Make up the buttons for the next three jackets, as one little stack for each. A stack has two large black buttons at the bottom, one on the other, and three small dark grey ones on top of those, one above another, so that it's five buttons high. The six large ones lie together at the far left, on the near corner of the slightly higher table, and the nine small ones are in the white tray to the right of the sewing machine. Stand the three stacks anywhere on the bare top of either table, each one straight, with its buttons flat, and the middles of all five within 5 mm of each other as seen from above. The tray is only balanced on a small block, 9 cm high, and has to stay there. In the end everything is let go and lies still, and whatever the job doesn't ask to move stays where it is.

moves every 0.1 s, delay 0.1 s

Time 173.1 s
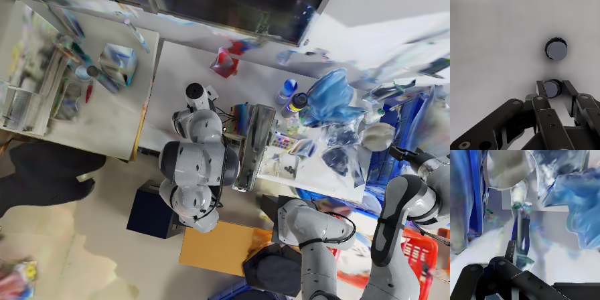C586 R661741272508587548402500518088e582693146 L472839325500600500402500518023e483684254

L500485499
L501480498
L504469495499504500500
L506461492499509500500
L512448486500513500500
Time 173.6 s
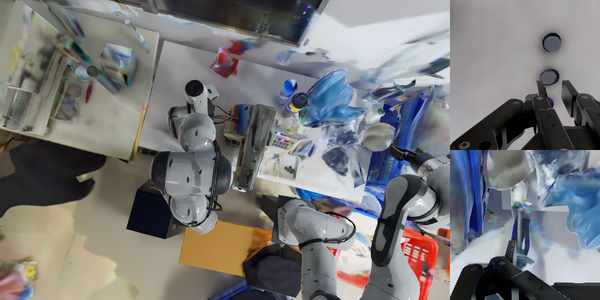C586 R661741272508587548402500518088e582693146 L473829326500600500403500522023e475680245

L515441482500515500500
L520438478500516501500
L520441478499516501500
L522445477499516501500
L522444477499517501500
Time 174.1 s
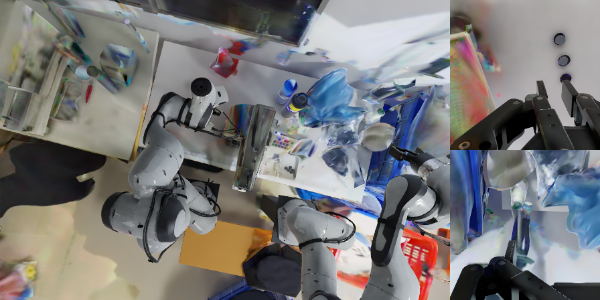C586 R661741272508587548402500518088e582693146 L483800317500600500413500550023e447677219

L521442477500517501500
L522443477500516501500
L525446476500516501500
L528448476499517500500
L535454474499517500500
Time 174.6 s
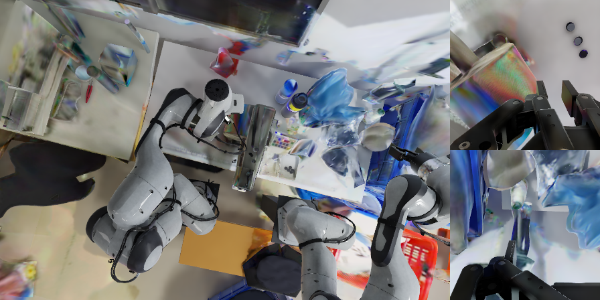C586 R661741272508587548402500518088e582693146 L496771306499600501433498574023e434683205

L540459473499517500500e498501501
L548469471499517501500e505496507
L550476471499516501500
L554488473499516501500
L556494474499516501500
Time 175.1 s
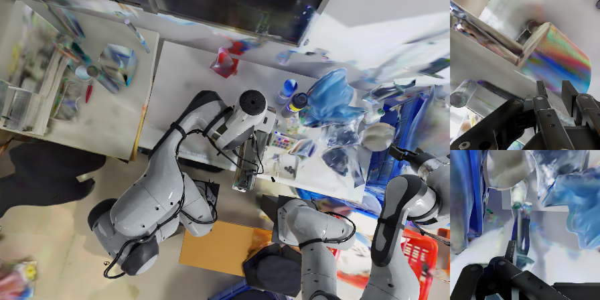C586 R661741272508587548402500518088e582693146 L520753292499600501460499592023e435682208

L557498474499516501500
L557499475500516500500
L556501474500517500500
L555504474500517500500
L552514472499516501500
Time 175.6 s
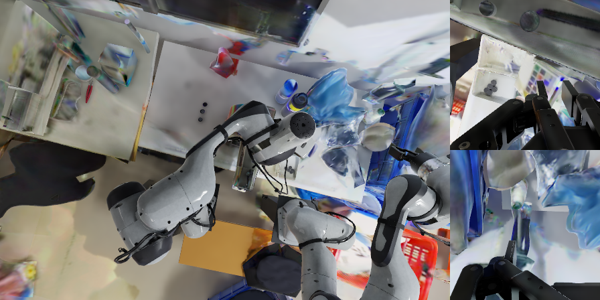C586 R661741272508587548402500518088e582693146 L550753277498600501491499600023e447677217

L549522470499516501500
L536537470499516500500
L526545471500516500500
L511555475500516500500
L506558477500517500500
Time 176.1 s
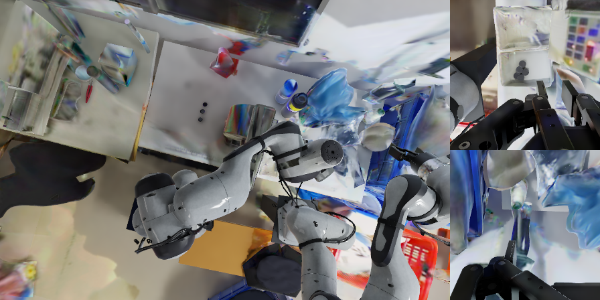C586 R661741272508587548402500518088e582693146 L570771261497600501522500598023e463675222

L503561483500517500500
L503561487499517500500
L502553493499512500500
L501544497500508499500
L500528500500504499500
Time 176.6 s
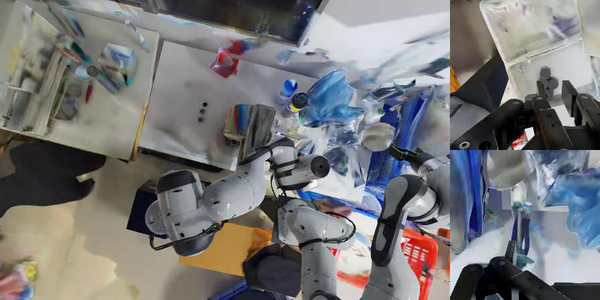C586 R661741272508587548402500518088e582693146 L572801254496600501548501588023e475675224

L499520500
L500508501
hold
hold
L499498500
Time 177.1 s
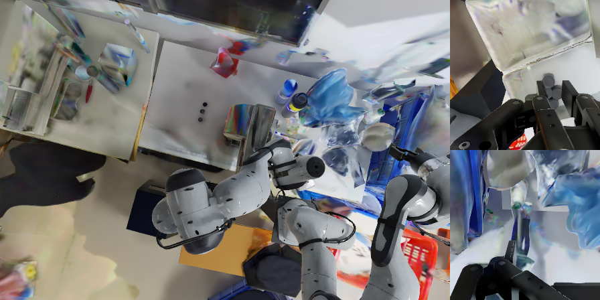C586 R661741272508587548402500518088e582693146 L572808254497600501550501587023e480676224

hold
hold
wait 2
L500506500
L500512500
L501518500
